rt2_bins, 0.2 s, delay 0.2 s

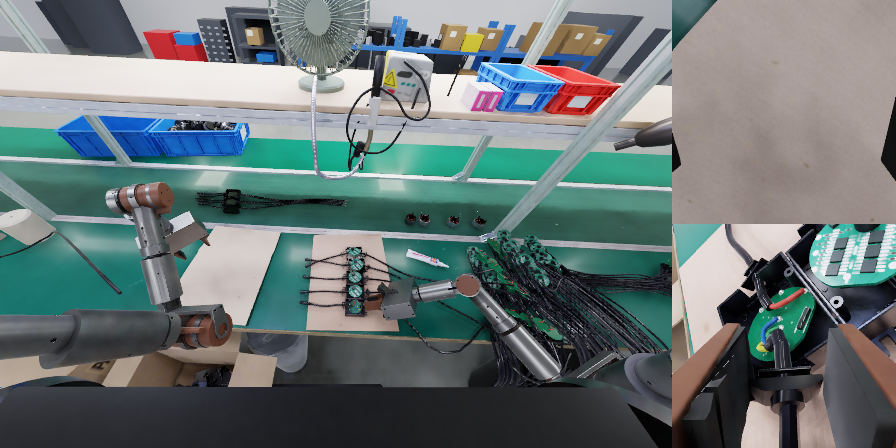R 427 -135 44, 7 80 -60, 77 -42 -47, 24. L 571 447 125, 26 0 -97, 59 -79 16, 72. Base. Head 0 49. Camera 150 0 720, 67 -3 -74, 0 -100 4

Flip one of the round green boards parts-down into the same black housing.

0 125 126 124 144 90 142 191 128 128 128 128 128 128 0 128 128 128 128 128
